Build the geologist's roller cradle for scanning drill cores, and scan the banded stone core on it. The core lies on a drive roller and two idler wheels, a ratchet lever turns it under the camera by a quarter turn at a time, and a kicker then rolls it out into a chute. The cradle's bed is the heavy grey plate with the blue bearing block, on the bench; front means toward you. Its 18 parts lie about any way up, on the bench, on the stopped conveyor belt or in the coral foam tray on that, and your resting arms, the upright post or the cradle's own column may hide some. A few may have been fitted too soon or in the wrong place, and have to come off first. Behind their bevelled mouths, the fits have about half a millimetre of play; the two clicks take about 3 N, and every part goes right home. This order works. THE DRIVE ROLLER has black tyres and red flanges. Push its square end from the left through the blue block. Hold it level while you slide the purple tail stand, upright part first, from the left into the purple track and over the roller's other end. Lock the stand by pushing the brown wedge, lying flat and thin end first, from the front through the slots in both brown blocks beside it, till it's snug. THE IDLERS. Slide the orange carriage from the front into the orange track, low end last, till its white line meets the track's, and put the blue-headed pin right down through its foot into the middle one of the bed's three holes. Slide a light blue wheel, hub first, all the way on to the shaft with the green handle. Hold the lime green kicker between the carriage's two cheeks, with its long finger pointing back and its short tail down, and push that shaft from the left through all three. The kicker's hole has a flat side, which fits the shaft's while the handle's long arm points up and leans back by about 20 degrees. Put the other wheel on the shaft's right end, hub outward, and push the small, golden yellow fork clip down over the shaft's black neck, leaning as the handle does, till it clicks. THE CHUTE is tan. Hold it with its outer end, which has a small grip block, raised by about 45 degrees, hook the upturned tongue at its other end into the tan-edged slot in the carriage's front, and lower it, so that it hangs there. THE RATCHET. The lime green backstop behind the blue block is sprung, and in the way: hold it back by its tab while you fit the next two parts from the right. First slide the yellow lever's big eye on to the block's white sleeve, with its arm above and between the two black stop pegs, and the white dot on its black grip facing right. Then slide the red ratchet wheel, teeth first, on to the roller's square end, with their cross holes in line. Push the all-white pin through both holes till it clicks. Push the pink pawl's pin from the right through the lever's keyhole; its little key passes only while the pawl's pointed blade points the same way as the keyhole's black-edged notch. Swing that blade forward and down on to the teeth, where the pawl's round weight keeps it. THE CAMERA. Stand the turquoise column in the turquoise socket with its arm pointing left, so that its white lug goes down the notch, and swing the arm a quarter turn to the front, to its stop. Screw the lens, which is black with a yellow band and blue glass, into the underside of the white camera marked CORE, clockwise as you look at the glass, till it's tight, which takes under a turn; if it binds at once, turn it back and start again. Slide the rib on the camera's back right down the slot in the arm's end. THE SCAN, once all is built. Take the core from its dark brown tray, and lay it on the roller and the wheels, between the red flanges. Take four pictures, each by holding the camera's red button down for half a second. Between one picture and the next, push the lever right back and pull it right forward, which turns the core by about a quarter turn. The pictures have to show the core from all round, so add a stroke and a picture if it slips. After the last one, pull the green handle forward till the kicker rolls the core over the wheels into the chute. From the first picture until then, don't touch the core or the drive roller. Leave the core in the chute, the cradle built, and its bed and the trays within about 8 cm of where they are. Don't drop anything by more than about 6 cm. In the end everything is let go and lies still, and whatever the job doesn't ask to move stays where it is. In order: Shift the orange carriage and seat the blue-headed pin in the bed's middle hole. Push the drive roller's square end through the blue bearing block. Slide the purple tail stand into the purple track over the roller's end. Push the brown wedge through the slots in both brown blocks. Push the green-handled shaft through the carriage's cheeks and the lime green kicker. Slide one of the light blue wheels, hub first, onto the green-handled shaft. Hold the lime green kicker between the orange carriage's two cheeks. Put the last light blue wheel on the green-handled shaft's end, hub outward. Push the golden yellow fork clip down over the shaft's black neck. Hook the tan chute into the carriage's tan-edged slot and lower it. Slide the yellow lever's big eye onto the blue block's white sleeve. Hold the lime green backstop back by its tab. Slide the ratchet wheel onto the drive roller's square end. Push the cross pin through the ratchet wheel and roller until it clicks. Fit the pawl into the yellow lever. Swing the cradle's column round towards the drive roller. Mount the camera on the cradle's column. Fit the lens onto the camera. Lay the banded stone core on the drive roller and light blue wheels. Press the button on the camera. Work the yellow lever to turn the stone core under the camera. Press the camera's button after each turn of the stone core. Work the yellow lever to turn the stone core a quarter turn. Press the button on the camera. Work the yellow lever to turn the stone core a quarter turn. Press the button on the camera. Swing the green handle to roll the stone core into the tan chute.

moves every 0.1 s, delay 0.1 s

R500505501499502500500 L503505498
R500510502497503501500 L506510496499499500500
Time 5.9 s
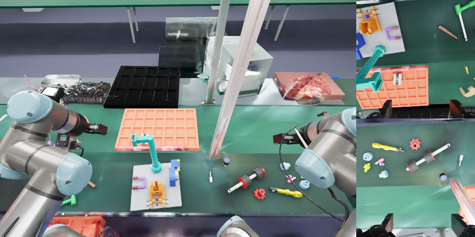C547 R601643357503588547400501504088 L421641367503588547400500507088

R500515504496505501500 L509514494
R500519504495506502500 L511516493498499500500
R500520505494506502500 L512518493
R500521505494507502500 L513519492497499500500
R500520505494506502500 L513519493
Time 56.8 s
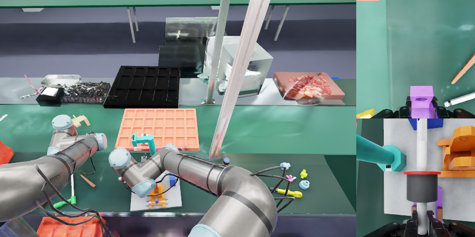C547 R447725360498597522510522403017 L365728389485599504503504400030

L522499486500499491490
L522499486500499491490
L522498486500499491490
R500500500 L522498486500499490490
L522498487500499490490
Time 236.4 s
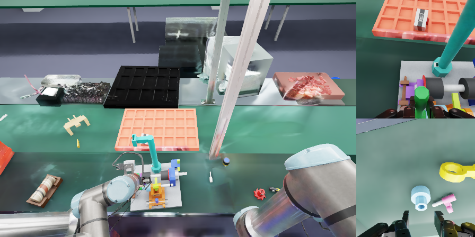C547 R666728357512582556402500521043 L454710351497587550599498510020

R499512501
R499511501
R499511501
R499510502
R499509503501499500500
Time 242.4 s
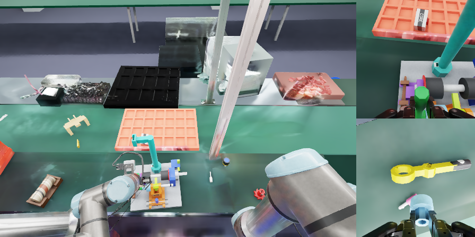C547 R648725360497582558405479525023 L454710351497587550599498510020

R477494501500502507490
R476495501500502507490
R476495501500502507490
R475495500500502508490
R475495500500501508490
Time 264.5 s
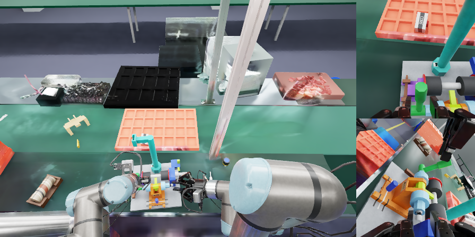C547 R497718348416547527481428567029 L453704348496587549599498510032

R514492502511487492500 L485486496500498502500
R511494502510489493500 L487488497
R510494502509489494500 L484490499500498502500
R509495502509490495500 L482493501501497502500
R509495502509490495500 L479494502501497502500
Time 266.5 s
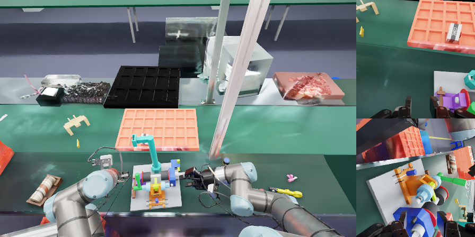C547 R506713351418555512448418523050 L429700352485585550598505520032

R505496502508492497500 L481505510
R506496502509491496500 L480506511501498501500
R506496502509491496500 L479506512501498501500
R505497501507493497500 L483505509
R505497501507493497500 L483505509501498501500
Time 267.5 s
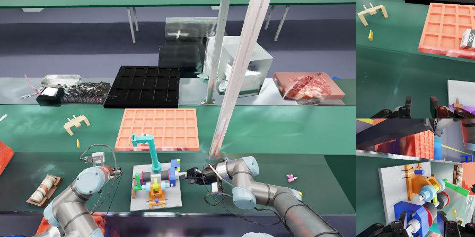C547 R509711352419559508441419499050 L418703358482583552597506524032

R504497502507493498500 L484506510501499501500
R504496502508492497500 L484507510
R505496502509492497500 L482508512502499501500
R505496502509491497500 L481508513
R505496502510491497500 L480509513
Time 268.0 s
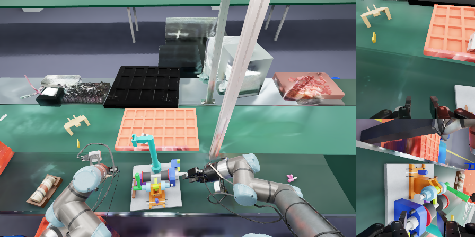C547 R510710353420560506440421487050 L413705361481583553597507525032

R504497501507493498500 L485507510
R504497501507493498500 L485507510501499500500
R504497501508492498500 L484507511
R505496502508491497500 L483508512502498500500
R505496502509491497500 L482508513
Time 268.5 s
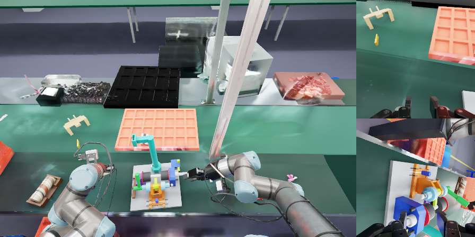C547 R511710353421561505440423477050 L409707364480582554596506526032

R505496502509491497500 L481509513
R504497502508493498500 L485507510
R504497502508493498500 L485507510501499500500
R504496502508492498500 L485508511
R505496502508491498500 L483508512502499500500
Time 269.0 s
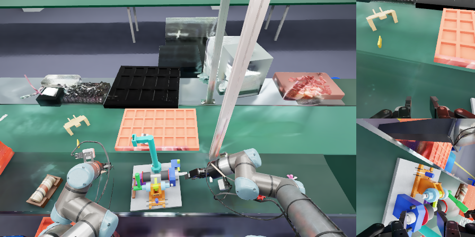C547 R512709354422562503441427466050 L404709368480581555596506527032

R505496502509491498500 L482509513
R505496502509490498500 L481509514
R504497501507493498500 L485507511
R504497501507492498500 L485507511502499500500
R504497501507492498500 L485507512
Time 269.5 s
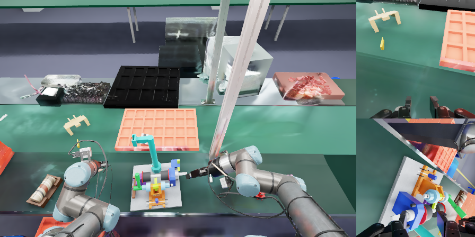C547 R514708354423563502443432454050 L399711371479580556596505528032

R504497502508491498500 L484508513
R505496502509491498500 L483508514502499500500
R505496502509490498500 L482509514
R504497502507493498500 L486507511
R504497502507492498500 L486507511502500500500
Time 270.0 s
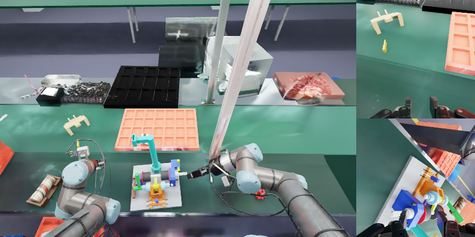C547 R515707355424565500447437443050 L393714375479579557596505529032

R504497502507492498500 L486507512
R504497502508491498500 L484507513502499500500
R505497502508490498500 L483508514
R505497502509490499500 L482508514502499500500
R504498501507492499500 L486507511
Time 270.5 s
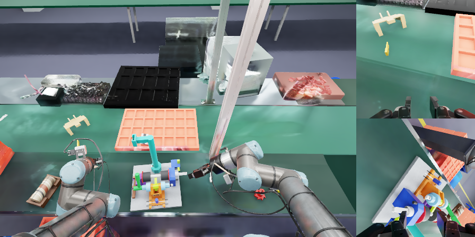C547 R516706355425566498451443434050 L389716379478578559596504529032

R504498501507492499500 L486507511
R504498502507492499500 L485507512502499500500
R504498502508491499500 L484508513
R505497502508490499500 L483508514
R505497503508490499500 L482509514502499500500
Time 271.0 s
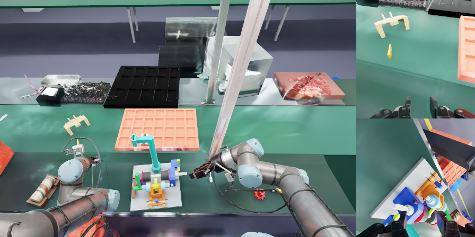C547 R517706356426567497457448426050 L385718382478577560595504530032

R504498502507492499500 L486507511
R504498502507492499500 L485507511
R504498502507492499500 L485507512502499500500
R505498502507491499500 L484508513
R505497503508490499500 L483508514
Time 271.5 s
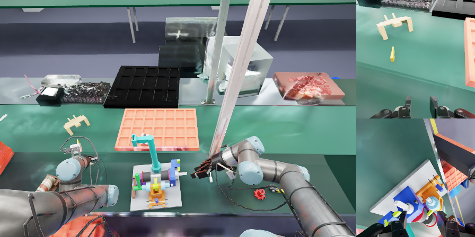C547 R518705357426567495463455419050 L380720386478576561595503531032

R506497503508489499500 L482509514502499500500
R504498502506492499500 L486507511
R504498502506492499500 L485507511
R504498502507491499500 L485507512
R505498503507490500500 L484508513502500500500
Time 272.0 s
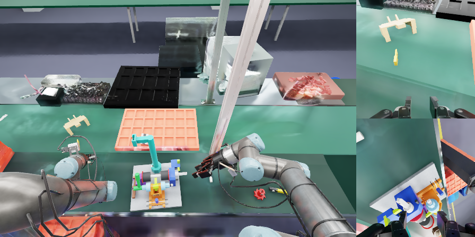C547 R520704357427568493471461413050 L375722389477575562595503532032

R505498503508490500500 L483508514
R506498503508489500500 L482509514502499500500
R505498503506492500500 L486507511
R505498503506491500500 L485507511
R505498503506491500500 L485507512502499500500
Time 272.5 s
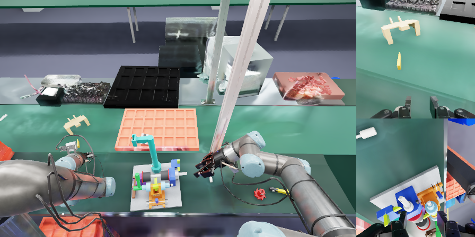C547 R521704358428569491480468407050 L371724393477574563595502532032

R505498503507490500500 L484508513
R505499503508490500500 L483509514
R505499503508489500500 L482509514502499500500
R504499503506492500500 L486507511
R504499503506491500500 L485507511
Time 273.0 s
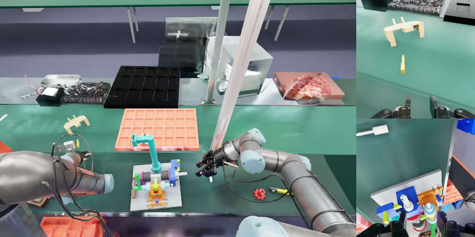C547 R523703359429569489490475404050 L366727397476573564594502533032

R505499503506491500500 L485507511502500500500
R505499503506491500500 L485507511
R505499503506491500500 L485508512
R505498503506491501500 L486507511502499500500
R504498503506492501500 L486507510
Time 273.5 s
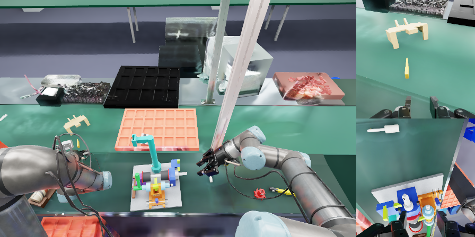C547 R524703360430570487499481402050 L361729400476572566594501533032

R503499502505493501500 L488506509
R503499502504494500500 L489505508
R503499502504494500500 L490505507
R503499502504495500500 L491505507
R503499502503495500500 L492505506
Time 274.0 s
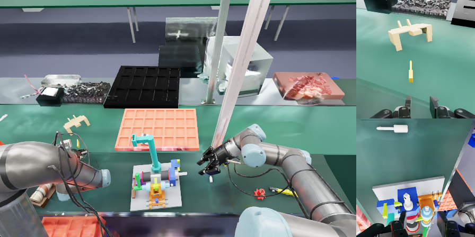C547 R525703361430570485506485401050 L358730402476571566594501534032

R502499501503495501500 L493504506501500500500
R502499501503496501500 L493504505
R502499501503496501500 L494503505
R502500501502497500500 L494503504
R502500501502497500500 L494503504
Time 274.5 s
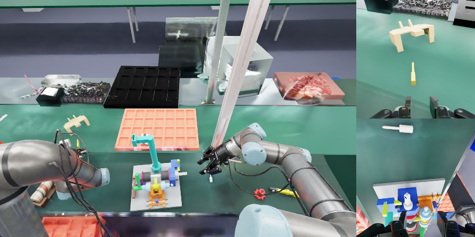C547 R525703362430570485510489401050 L356731404476570567594501534032

R502500501502497500500 L495503503
R501499501502497500500 L495503503
R501499501 L496502503
L496502503
R501499500501498500500 L496502502501499500500
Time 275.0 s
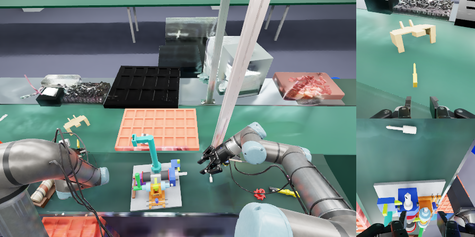C547 R526703362431570484513490401050 L355732405476570567594500534032

L496502502
R501500500501498500500 L496502502
R501500500501498500500 L496502502
R501500501501498500500 L496502502
R501500501501498500500 L496502502
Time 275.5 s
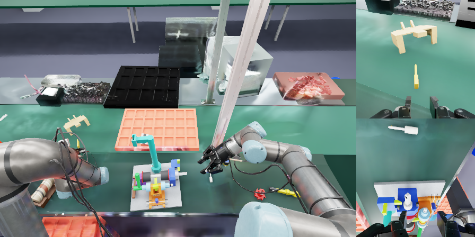C547 R526703362431570483515491402050 L354732406475570567594500534032

R501500501501498501500 L497502502
L497502502
L498502502
L498502501
hold
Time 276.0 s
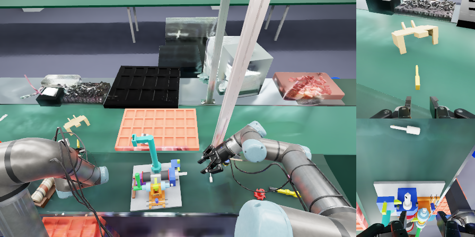C547 R526703362431570482517492402050 L353733406475570567594500535032

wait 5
L498501505
L496502511
L496502512
L495503514
L495503515
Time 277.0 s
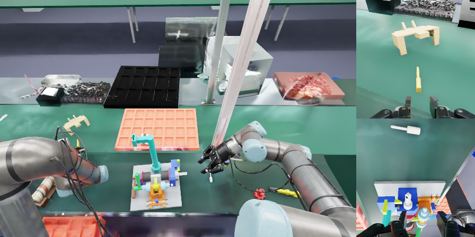C547 R526703363431570483517492402050 L352733408475570567594500535032

L494504515500499500500
L496503512
L496503512
L496503511
L496503511
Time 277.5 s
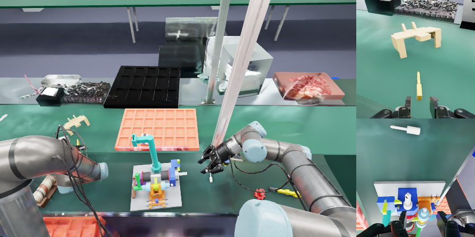C547 R527703362431570483517492402050 L350734413474569567594500535032

L496504510
L496504509
L497505508
L497505508
L498505507
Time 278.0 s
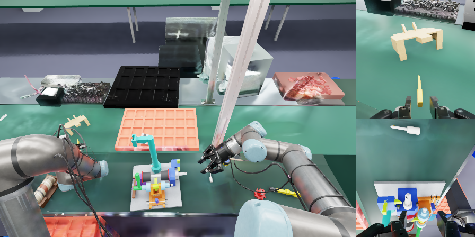C547 R527703362431570483517492402050 L349735416474569567593500536032

L498504506
L498504505
L499504504
L499504504
L499504503
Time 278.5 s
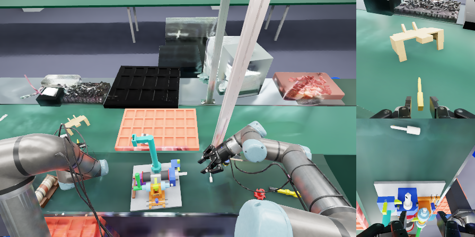C547 R527703362431570483517492402050 L348737417474569567593500536032

L499503503
L499503503
L499502503
L499503503
L499503503
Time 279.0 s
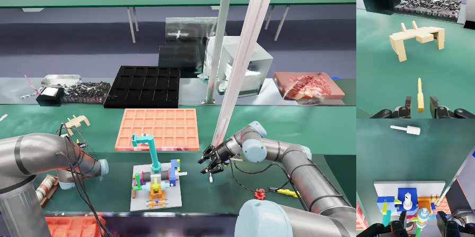C547 R526703362431570483517492402050 L348737418474570567593500536032

L500503503
L500502502
L500502502
L500502503
L499503503
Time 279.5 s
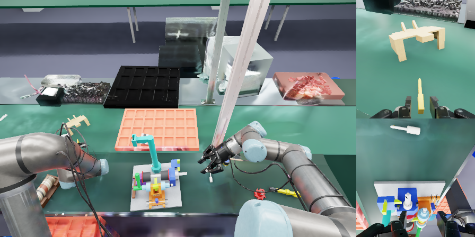C547 R526703362431570483517492402050 L348738419474570567593500536032

L499502502
L500502502
L500501501500499500468
L500500500500499500468
L500500500500499500468
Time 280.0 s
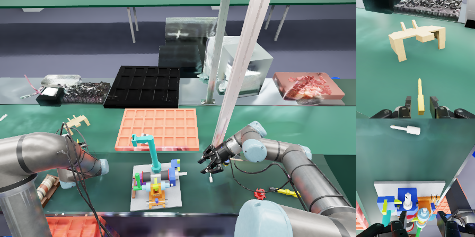C547 R526703362431570483517492402050 L347739419474570567593500536025

hold
L501500500500500500483
L501500500500500500492
L501500500500500500492
L500500500500500500492
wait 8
L501494499
L502488499499501501492
L503482498
